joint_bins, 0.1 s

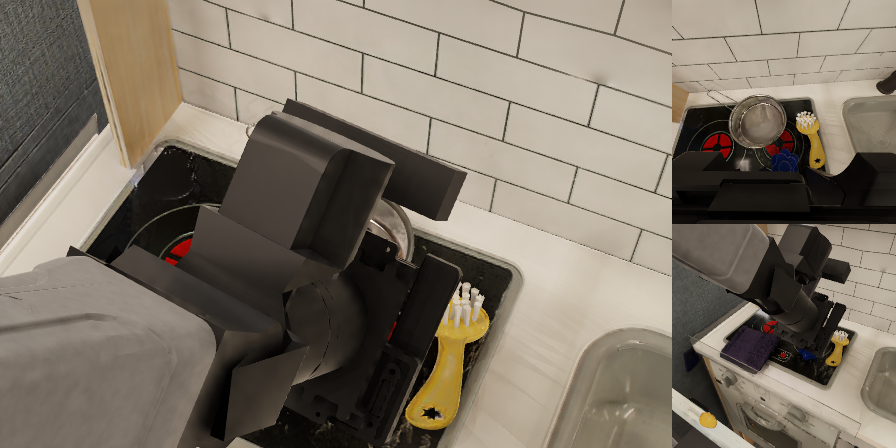R joints -7 92 44 -1 -1 -1, 361 -40 33, 65 -6 -76, -9 -100 0, 59. Camera 75 -171 598, 54 25 -80, 42 -91 0

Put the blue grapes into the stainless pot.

128 130 127 131 128 128 204
